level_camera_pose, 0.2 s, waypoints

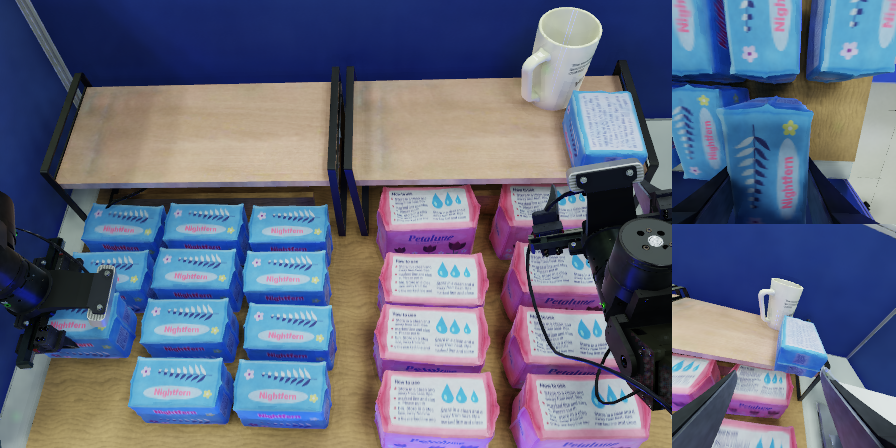R 277 636 459, 6 20 98, 97 -26 -1, 88. L -389 757 353, 20 98 3, -2 3 -100, 58. Camera 859, -5 83 55, 100 6 0
R569659365506520598597474499088 L403689338520598503498503400058

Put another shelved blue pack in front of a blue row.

R579660366504524597600499496089 L405693338521598502497503400017
